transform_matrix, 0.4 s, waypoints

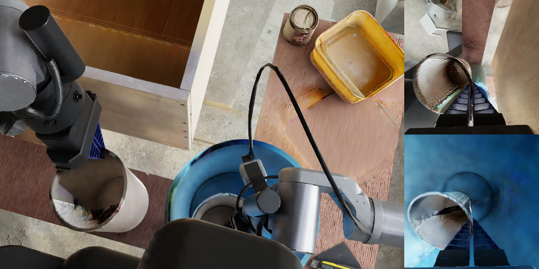R 204 -91 110, 2 16 -99, 53 -84 -12, 8. L 224 200 337, -19 -20 -96, 97 12 -22, 8. Camera 133 2 1083, 22 6 -97, 26 -97 0
right matrix: 0.846 0.533 0.019 0.204 0.524 -0.837 0.158 -0.091 0.100 -0.123 -0.987 0.110; gripper: 0.008
left matrix: -0.154 0.969 -0.192 0.224 0.973 0.115 -0.200 0.200 -0.172 -0.217 -0.961 0.337; gripper: 0.008

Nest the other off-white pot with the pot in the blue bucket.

right matrix: 0.847 0.532 0.017 0.203 0.523 -0.838 0.158 -0.090 0.098 -0.125 -0.987 0.101; gripper: 0.032
left matrix: -0.155 0.969 -0.192 0.224 0.973 0.116 -0.200 0.200 -0.172 -0.218 -0.961 0.338; gripper: 0.000
